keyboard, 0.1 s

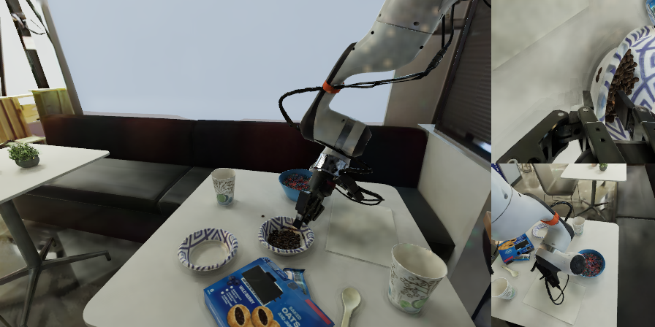R 147 441 558, -51 73 -45, -55 -68 -48, 30. Camera 471, -1 40 92, 100 2 0

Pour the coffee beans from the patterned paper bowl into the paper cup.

> x1
